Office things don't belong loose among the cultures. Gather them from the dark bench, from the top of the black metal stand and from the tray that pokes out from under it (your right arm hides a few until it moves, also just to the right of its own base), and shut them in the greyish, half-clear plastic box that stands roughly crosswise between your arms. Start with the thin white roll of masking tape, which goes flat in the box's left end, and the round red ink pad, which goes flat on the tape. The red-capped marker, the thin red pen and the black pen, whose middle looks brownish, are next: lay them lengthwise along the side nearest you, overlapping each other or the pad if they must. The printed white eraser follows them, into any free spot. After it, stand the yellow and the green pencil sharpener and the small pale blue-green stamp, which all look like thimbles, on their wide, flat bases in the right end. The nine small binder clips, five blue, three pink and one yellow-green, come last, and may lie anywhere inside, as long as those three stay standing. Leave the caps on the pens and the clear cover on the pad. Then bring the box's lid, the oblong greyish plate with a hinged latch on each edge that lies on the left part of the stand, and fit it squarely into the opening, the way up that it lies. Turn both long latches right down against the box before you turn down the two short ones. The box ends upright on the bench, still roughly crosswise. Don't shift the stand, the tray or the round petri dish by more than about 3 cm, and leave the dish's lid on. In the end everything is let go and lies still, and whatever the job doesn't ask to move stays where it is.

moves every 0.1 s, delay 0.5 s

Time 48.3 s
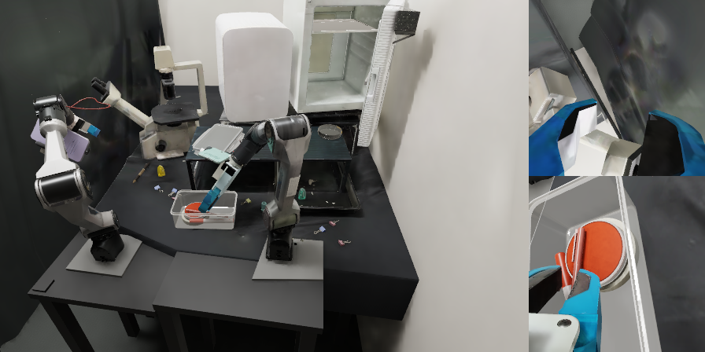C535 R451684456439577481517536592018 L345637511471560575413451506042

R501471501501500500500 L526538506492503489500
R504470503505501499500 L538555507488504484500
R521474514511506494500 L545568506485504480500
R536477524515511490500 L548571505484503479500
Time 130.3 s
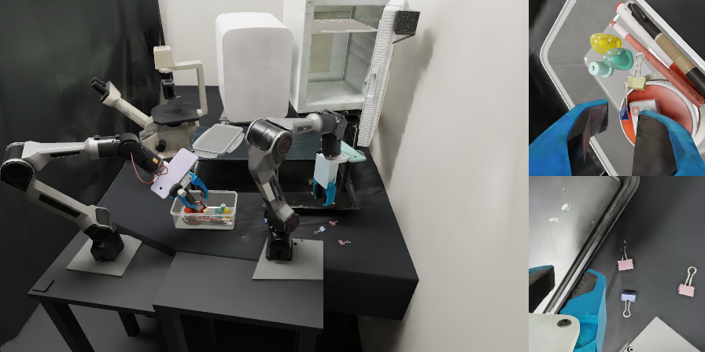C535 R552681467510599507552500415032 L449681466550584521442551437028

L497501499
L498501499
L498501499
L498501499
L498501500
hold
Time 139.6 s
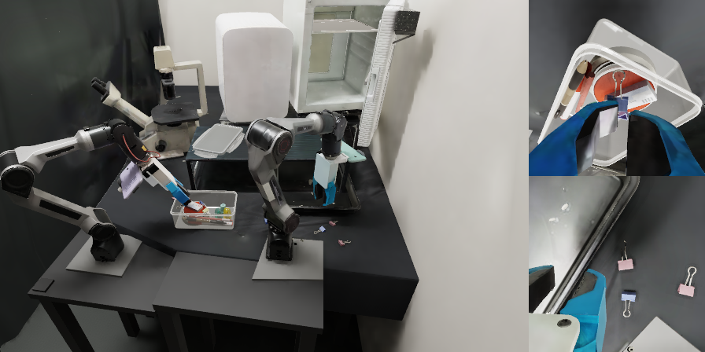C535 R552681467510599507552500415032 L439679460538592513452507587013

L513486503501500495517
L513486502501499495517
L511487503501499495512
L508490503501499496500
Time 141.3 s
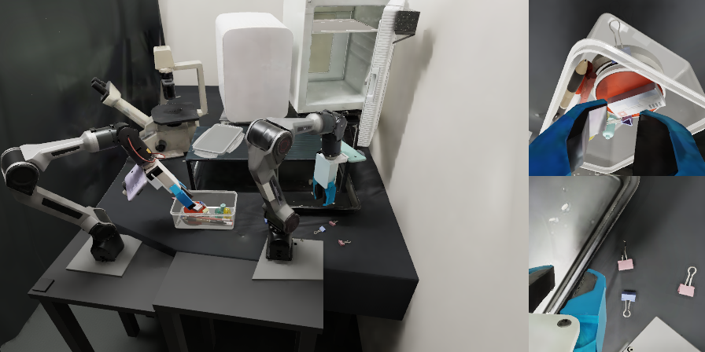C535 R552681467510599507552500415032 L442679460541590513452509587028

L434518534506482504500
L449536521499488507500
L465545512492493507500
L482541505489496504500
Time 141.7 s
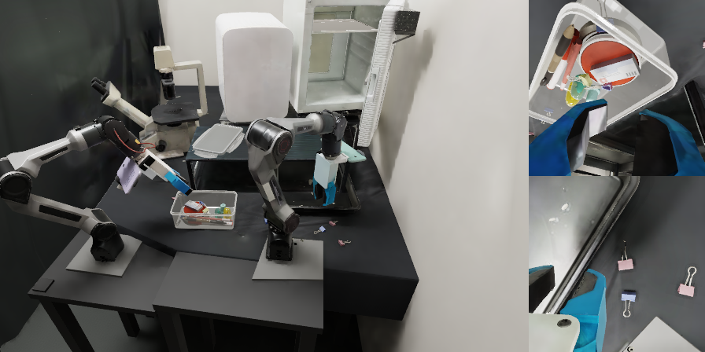C535 R552681467510599507552500415032 L437669468547585525439510579028

L493534502489498501500
L498522500493499500500
L500514498496500500500
L500509497497501501500
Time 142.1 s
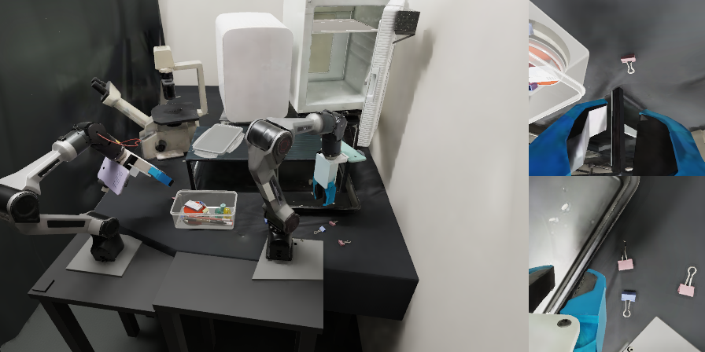C535 R552681467510599507552500415032 L418673480538584539423505564028

L500508497497501501500
L500508497497501501500
L500507497
L500506497
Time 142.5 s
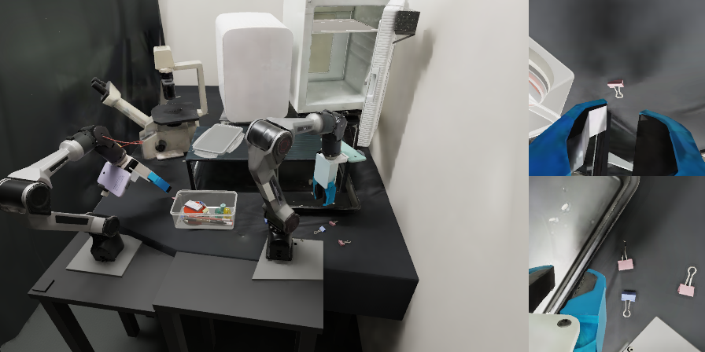C535 R552681467510599507552500415032 L415681482536587534421509561028

L500505497
L500503497
L500502498
hold
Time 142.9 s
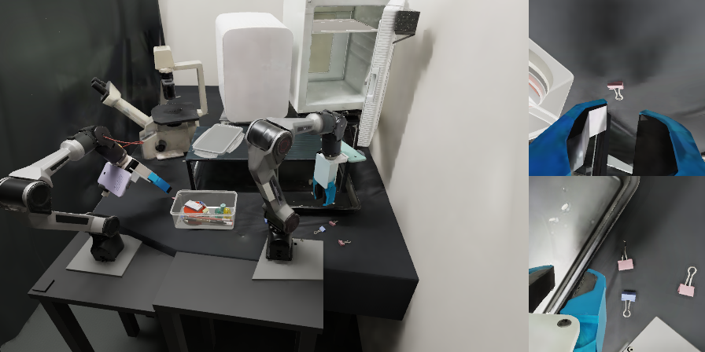C535 R552681467510599507552500415032 L415681482536587533421509560028

hold
hold
hold
L505506504495501503500
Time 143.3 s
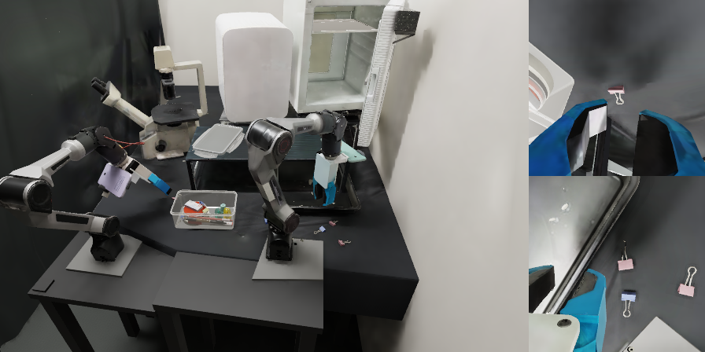C535 R552681467510599507552500415032 L415683481535588531421510560028

L510513508490501506500
L514512513488500510500
L513509518488498512500
L507514515490498511500
L502521509492498509500
L498521503496499506500
L497516503
L498508505
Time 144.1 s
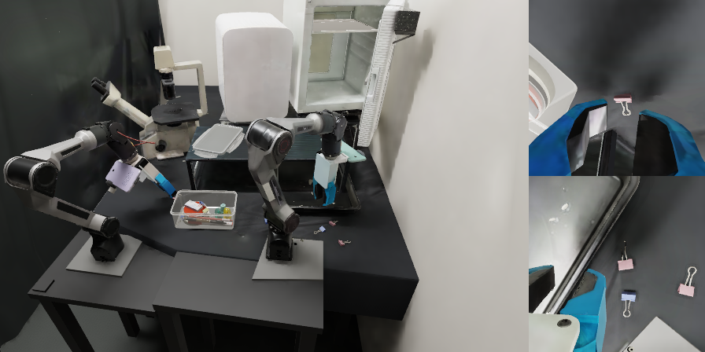C535 R552681467510599507552500415032 L419688483530594519422512561028

L497504504
L497503503501500501478
L497503503501500501478
L497502503501500501489
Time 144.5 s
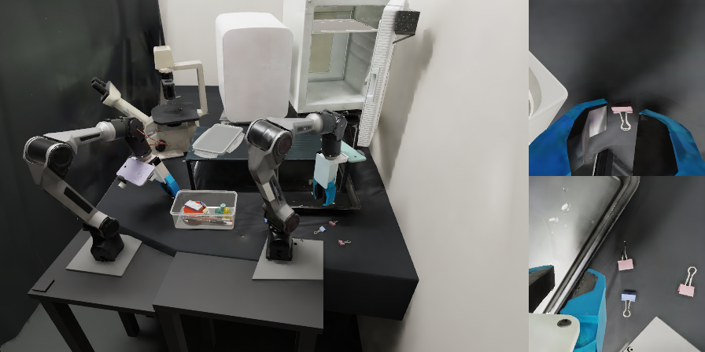C535 R552681467510599507552500415032 L420694485521597510420512559028

L497502502501500501493
L497502502501500501493
L497502501501500501493
L497502500
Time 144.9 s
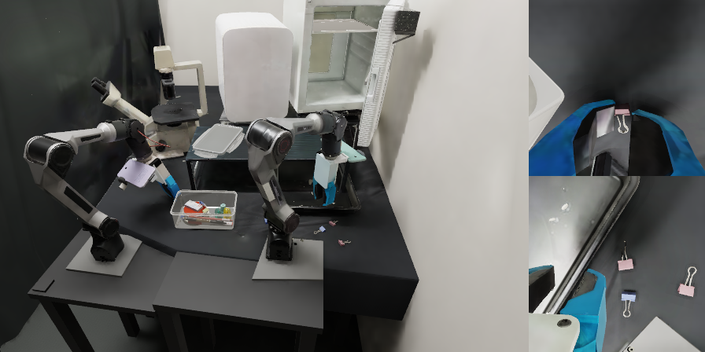C535 R552681467510599507552500415032 L421695485521597510420512558016

L497502499
L498501499
L498501499
L498501499
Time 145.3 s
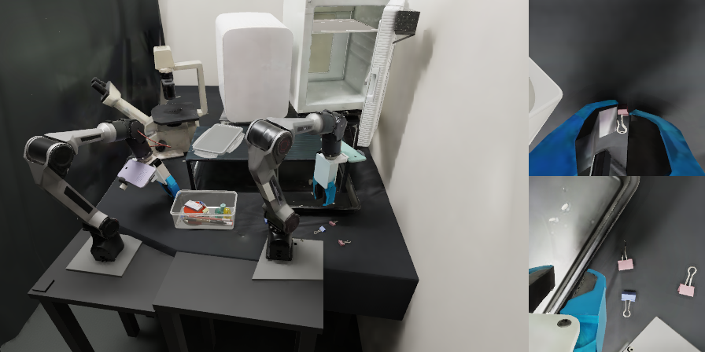C535 R552681467510599507552500415032 L421695486522597511420511558014

L498501499
L498501499
L498501499
L498501499
L498501498
L499489500500500500490
L500476502502499499490
L500458501509498495490
L503442501517497490490
L513431499522499487490
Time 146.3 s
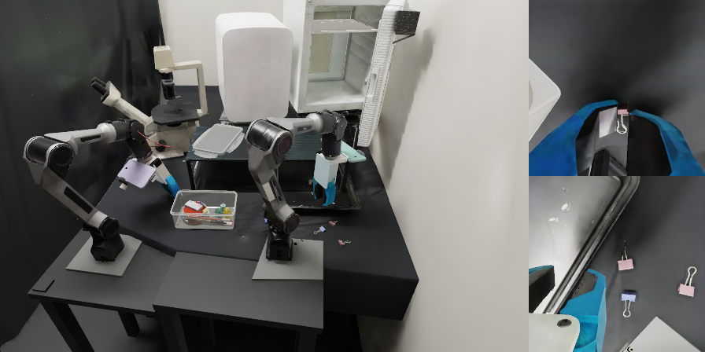C535 R552681467510599507552500415032 L421695486521597512420511559014

L519431494523502487490
L534445485516503488490
L545456479509504489490
L556468466499501488490
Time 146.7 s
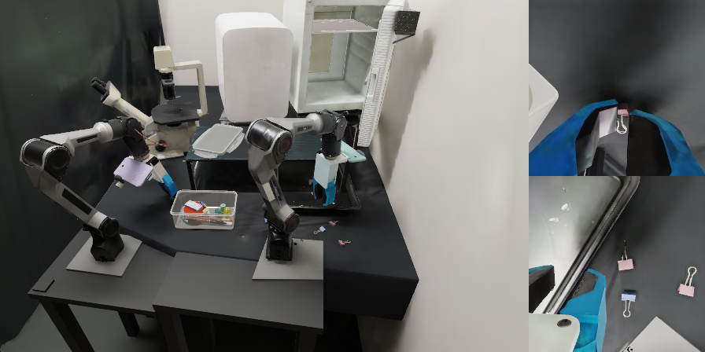C535 R552681467510599507552500415032 L418690485520597516419508558014

L561473457493497486490
L555483450488494487490
L546491448484492489490
L530502458486493494490
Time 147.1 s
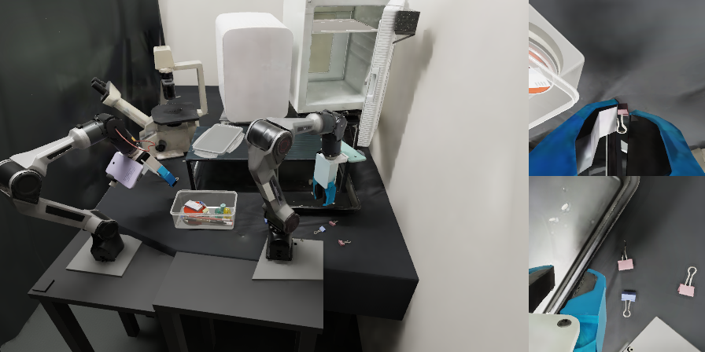C535 R552681467510599507552500415032 L423675482529590533421502561014

L519509466488494497490
L512517481493497498490
L510523492497499497490
L511519498499501496490
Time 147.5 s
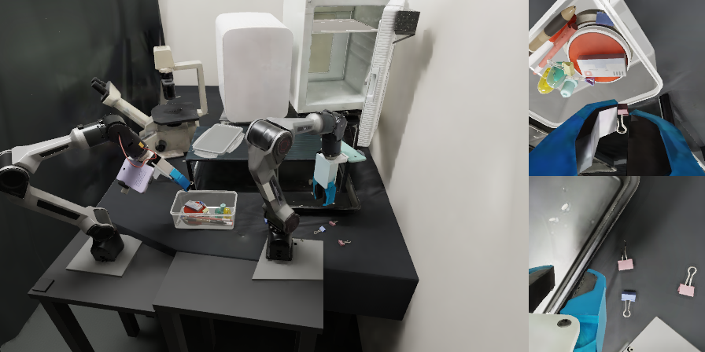C535 R552681467510599507552500415032 L438671468537589528420514559014

L514512498500501495490
L515500498500501494490
L514493498500501494490
L512492497500501495490
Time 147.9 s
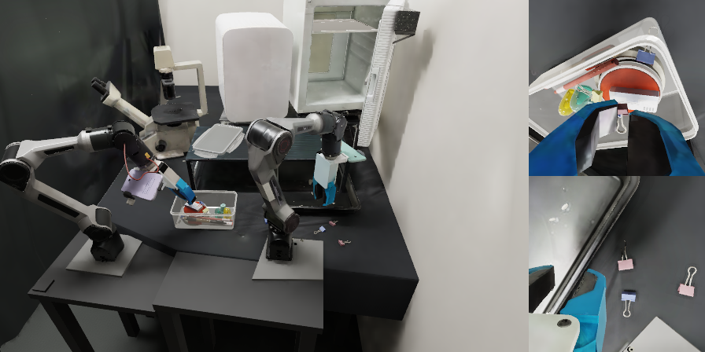C535 R552681467510599507552500415032 L441678459534592521416519551014

L510492497499501496490
L510492496499501496516
L510492496499501496516
L509492496499501496512
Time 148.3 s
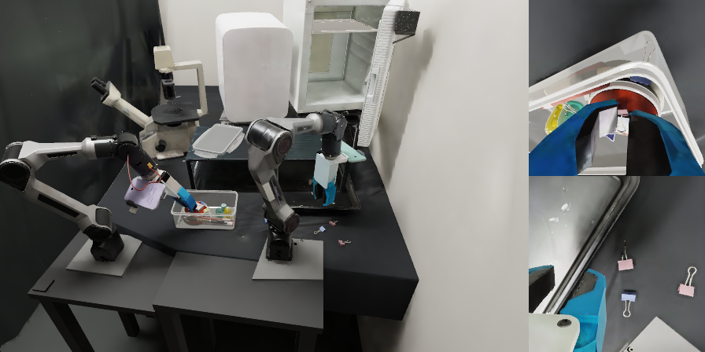C535 R552681467510599507552500415032 L442685459534592521416519551014

L506494497
L505494498
L504494499
L503495501
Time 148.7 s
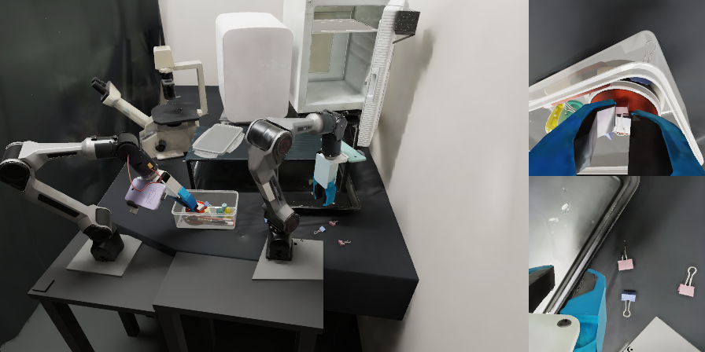C535 R552681467510599507552500415032 L442685460535591521417520552017

L502496501
L502497501
L501497501
L501498501
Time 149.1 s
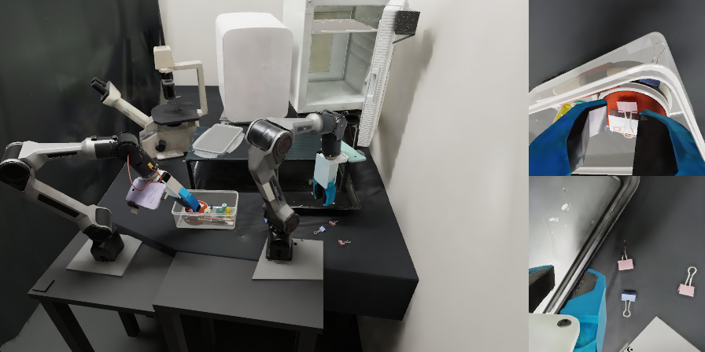C535 R552681467510599507552500415032 L444684458537591520417522552028

hold
hold
hold
R500502488500503500500 L500487501500499500500
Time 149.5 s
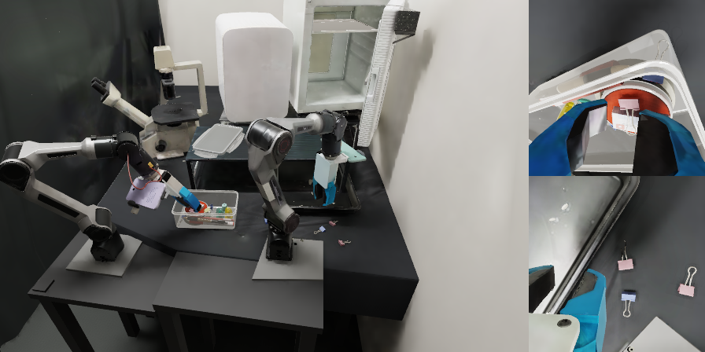C535 R552681467510599507552500415032 L444683458537591520418523552028

R501505477500507501500 L501474502499498500500
R499510465500507503505 L495470505502502502500
R496514460500506504505 L488475508505507504500
R494520460498502505500 L477489512514519508500
R493524463497499506500 L470496517521529509500
R496525477498498504500 L466498519527535512500
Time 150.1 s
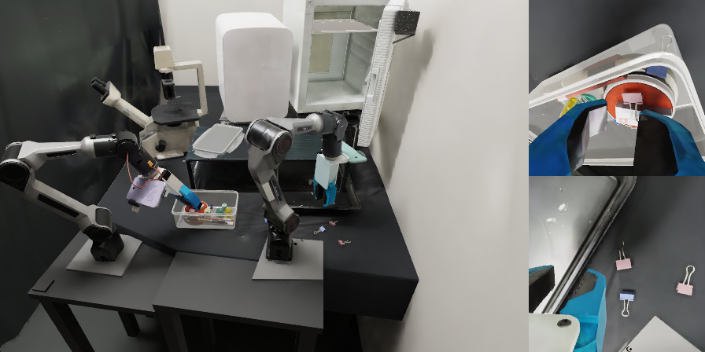C535 R553681465510599506550500413032 L445680459539590520418524552028

R500526492 L464500520529537515500
R502524501 L464499519530537517505
R503521503 L463499521530536519505
R502513502 L462498519530535522505
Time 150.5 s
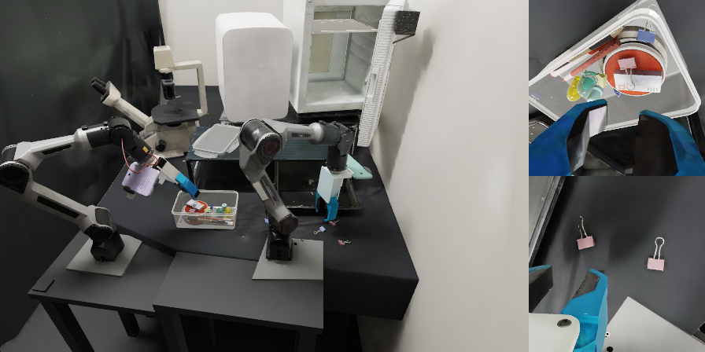C535 R552685454505600504543501410037 L444671462540589523422520559028

R502507502 L461498519530534524500
R501504501500499499469 L459497519529532526500
R500503501500499499469 L457497520528531529500
R500503501500499499484 L454495521527530532500
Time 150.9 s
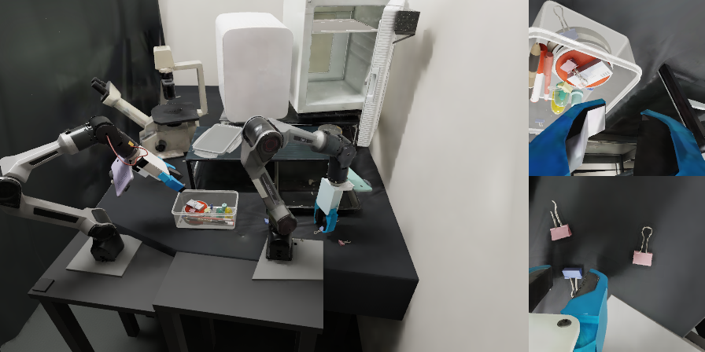C535 R550693448501600502544501410037 L434667469542584535450489586030

R500503501500500499491 L453491522526530533500
R500503501500500499491 L448487524525528536506
R500503500500499499491 L446486523523528538506
R500503500 L445485521520527540500
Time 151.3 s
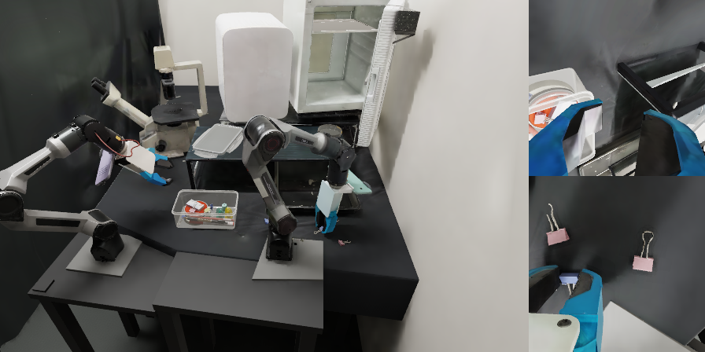C535 R551695448502600502544501410023 L423664477540578548492451587035

R500503500 L442484522518526542500
R500502500 L440483522514525544500
R500502500 L438482523511524545500
R500503500 L442485522506521542500
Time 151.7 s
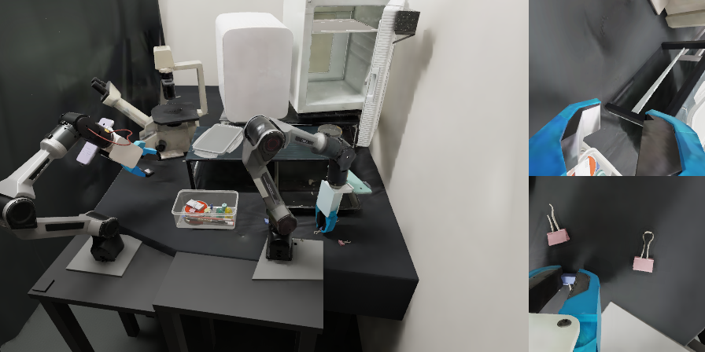C535 R551695448502600502545501411016 L405660486529573561545433559039

R500503500 L445489520503518539500
R500502500 L459494515500513528500
R500502500 L470498511499509520500
R500503500 L483503506498505511500
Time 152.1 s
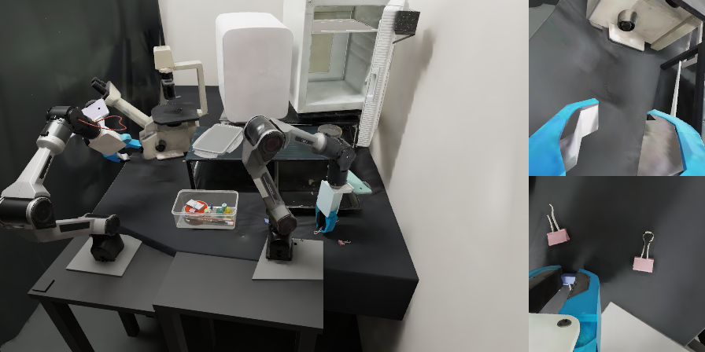C535 R551695448502600502545501411016 L388653493517569570581450530040

R500503500 L493505504498502505500
R500502500 L498506502497501502500
R500502500 L499506502
R500503500 L499506502
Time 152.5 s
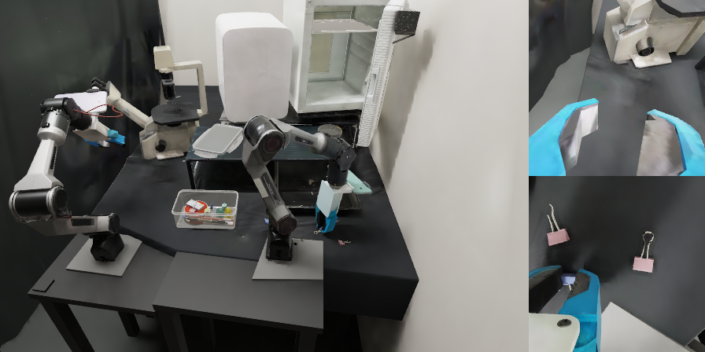C535 R551695448502600502545501411016 L370646499502567574599490507040

R500503500 L499507501
R500502500 L499506500
R500502500 L499504500
R500503500 L500503499
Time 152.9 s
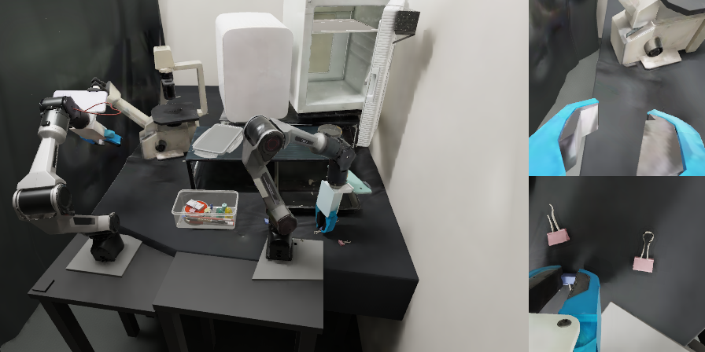C535 R551695448502600502545501411016 L367646500499567574600496504040

R500503500 L500502499
R500502500
R500502500
R500503500
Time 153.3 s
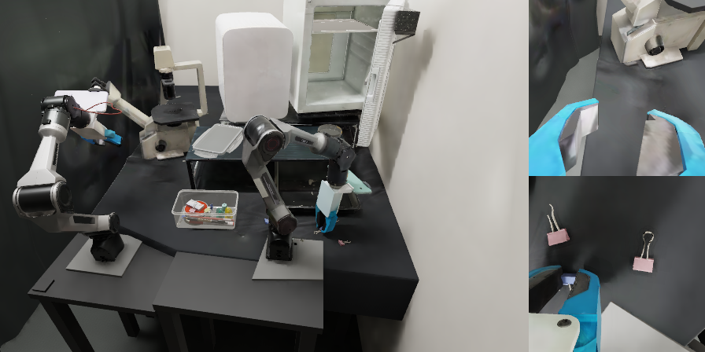C535 R551695448502600502545501411016 L367646500499568573600497504040

R500503500
R500491500500501500490
R500480499
R500471501501499498490
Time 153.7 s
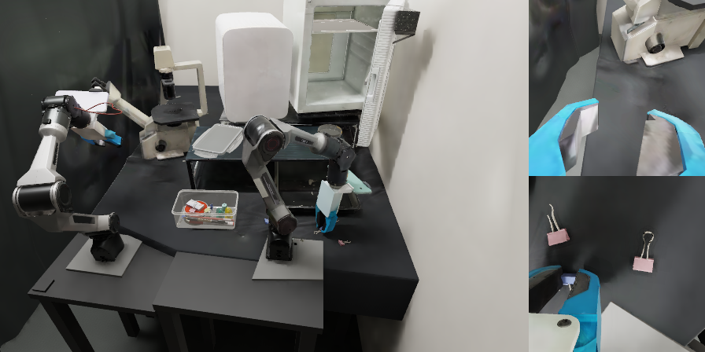C535 R551695448502600502545501411016 L366647500499569572600497504040

R500466503502497496490
R493469514504488492490
R486472524506480489490
R468474536510469487490
R453477543513462488490
R436481543514457493490
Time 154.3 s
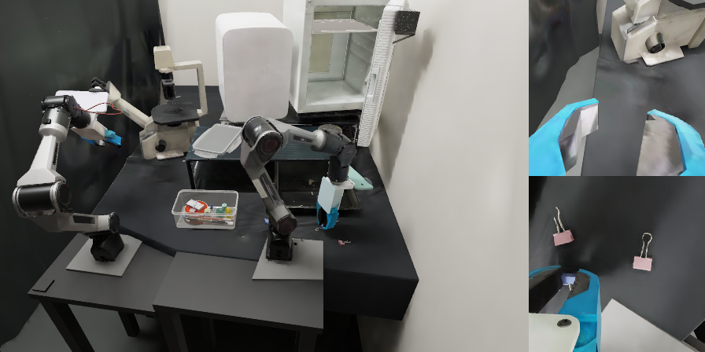C535 R552691449504600503545501411016 L366647500499569572600497504040

R428484539513456497490
R423485531511456501490
R420485524509457503490
R418484515506458505490
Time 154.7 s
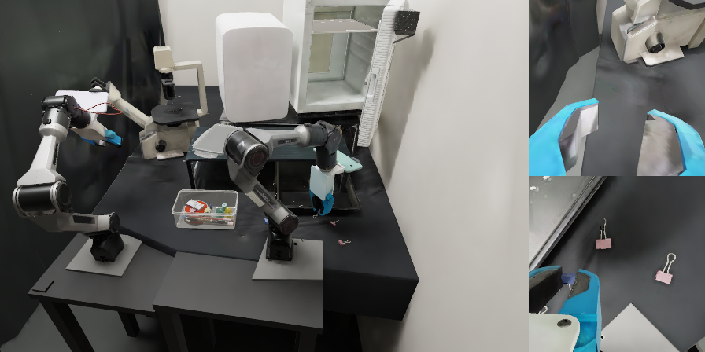C535 R549683456514598511561500421016 L366647500499569572600497504040

R418482509505458506490
R419478504503459506490
R418476500502459505490
R419478495499459503490
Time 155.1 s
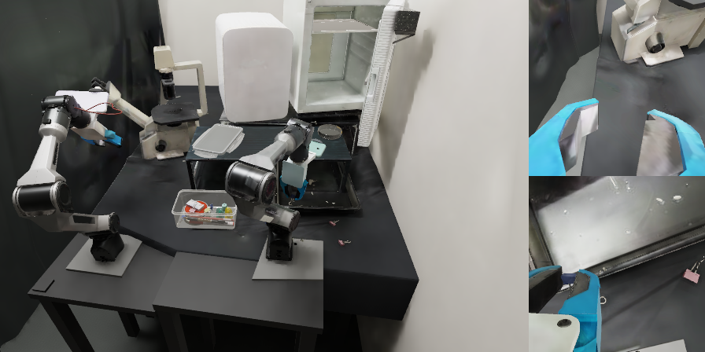C535 R527678469509594532592505461016 L366647500499569572600497504040

R419479493498460501490
R420482490498461498490
R420486487499461496490
R423491486501462494490
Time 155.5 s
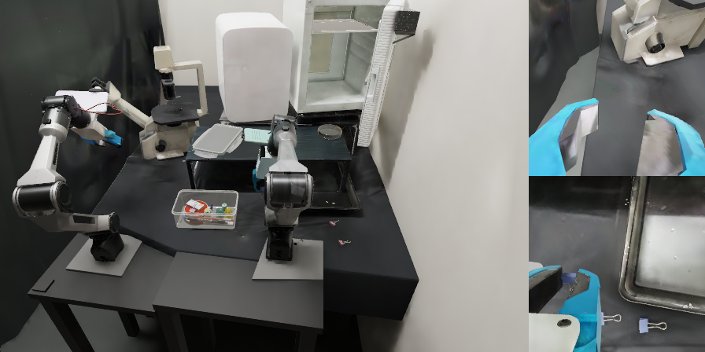C535 R500673473486592536599511510016 L366647500499569572600497504040

R425496487504462492490
R433500490507465491490
R440503491509468491490
R459511493508475490490
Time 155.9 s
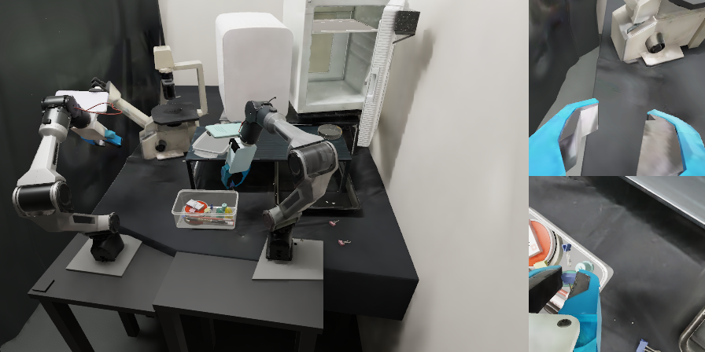C535 R469667469470593520579513560016 L366647500499569572600497504040

R474516495507480490490
R489523499505489494490
R497526503503496498490
R499524505
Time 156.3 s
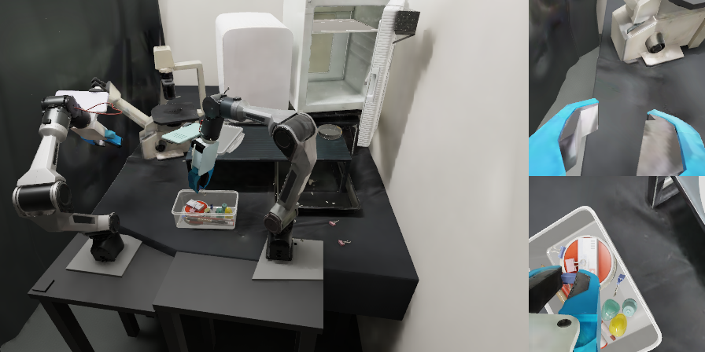C535 R447667464471595509552507585016 L366647500499569572600497504040

R498521505
R498511505
R498504505
R499499504
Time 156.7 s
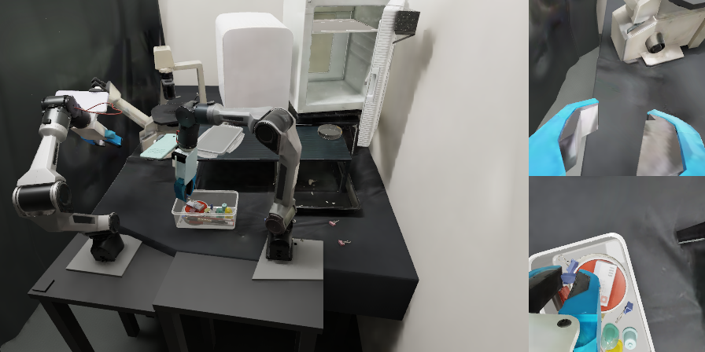C535 R436675460479597509529498596016 L366647500499569572600497504040

R499498504
R500498504501499500514
R500498504501499500513
R499498503501499500509
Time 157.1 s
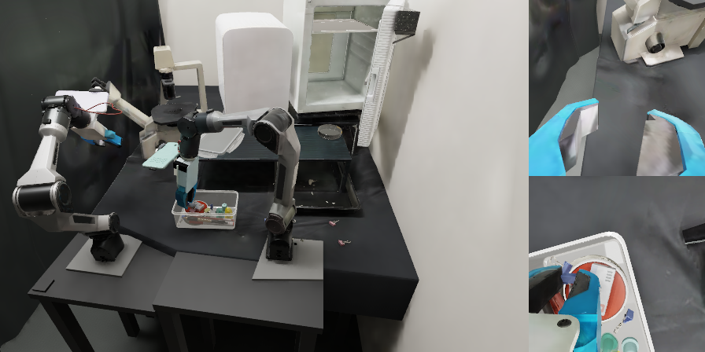C535 R436681461479597509530498595016 L366647500499569572600497504040

R499498503
R499498503
R499498502
hold
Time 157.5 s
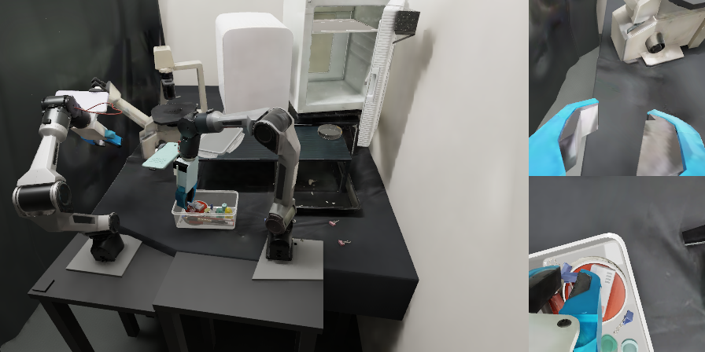C535 R436682461479597509529497596024 L366647500499569572600497504040

hold
hold
hold
R501490498
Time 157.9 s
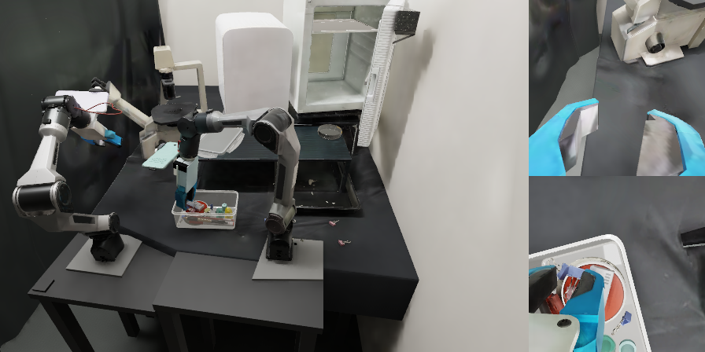C535 R436681461479597510528497596028 L366647500499569572600497504040

R500481496499500499500
R515481497500500498500
R531486498500499497500
R555489502503500498500
R572489506506500499500
R580485508510502502506
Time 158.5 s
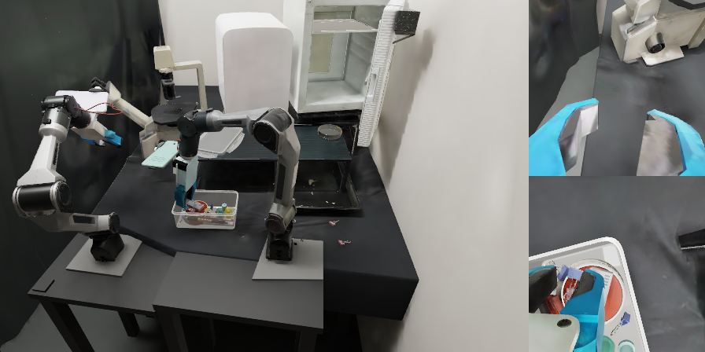C535 R435680462478597510528497596028 L366647500499569572600497504040

R581481509513503504506
R582485508515504502507
R582490506516504500500
R575510501510503494500
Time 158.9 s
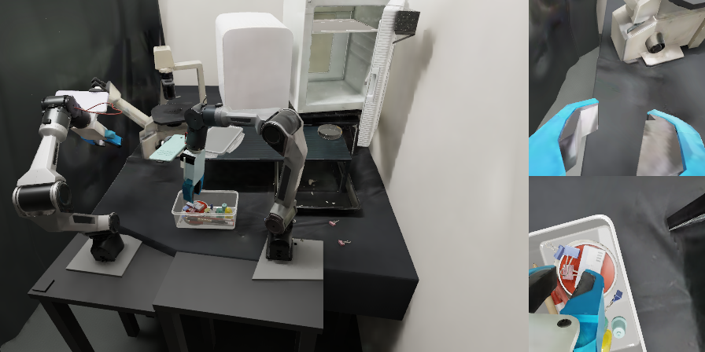C535 R445675463479597512529494596028 L366647500499569572600497504040

R566526497504501489500
R546529495499500489500
R530524494497499491500
R515514496498499495500
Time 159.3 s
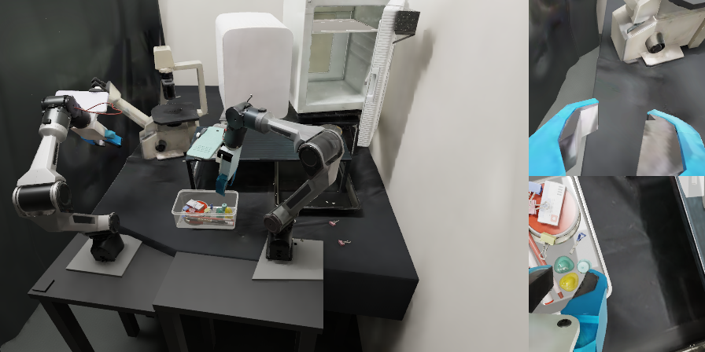C535 R471668467476593527534482592036 L366647500499569572600497504040

R506507497
R502503498
R501502498
R501502498
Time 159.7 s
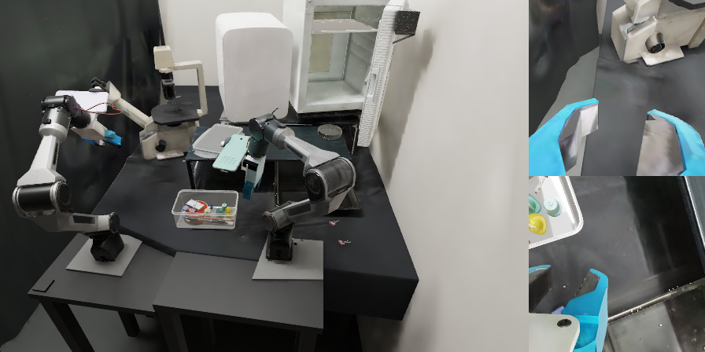C535 R490674467484593533534473590037 L366647500499569572600497504040

R501502498
R501502499
hold
hold
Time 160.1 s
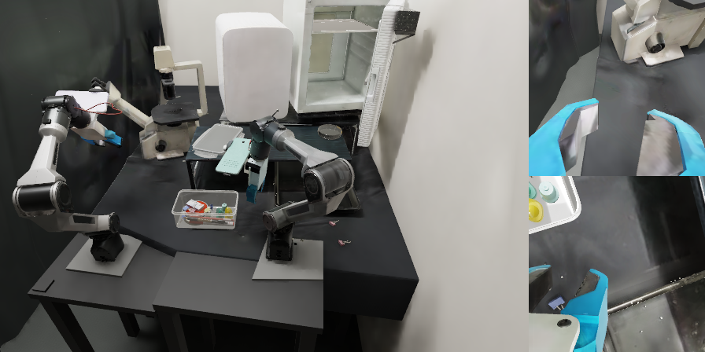C535 R494676467488594532533473591037 L366647500499569572600497504040

hold
hold
hold
R504507495498494497500
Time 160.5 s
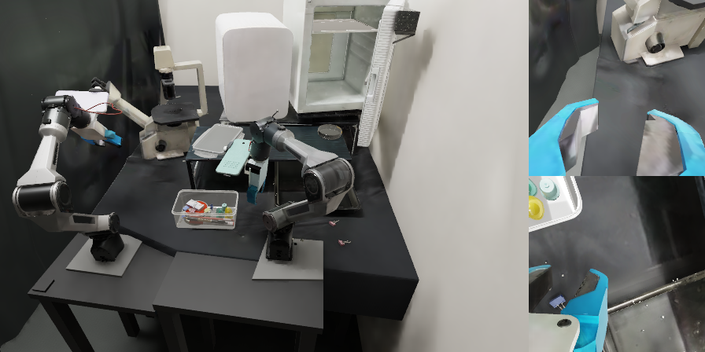C535 R494677466489594531532474591037 L366647500499569572600497504040

R508515491494488493500
R515526482491477489500
R519533476488469487500
R520534473487468488500
R519530474488470490500
R511522482485482494500
